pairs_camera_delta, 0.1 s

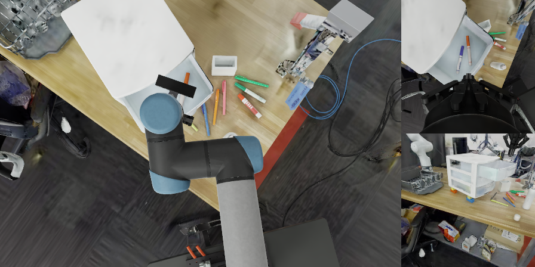R -79 -53 864, -2 -5 100, 95 32 3, 1. Camera 1217, 0 -8 -100

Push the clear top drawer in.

position x=+46 y=+39 z=+0 rotation rx=+2.6 ry=-3.6 rz=-12.5 grip=-1
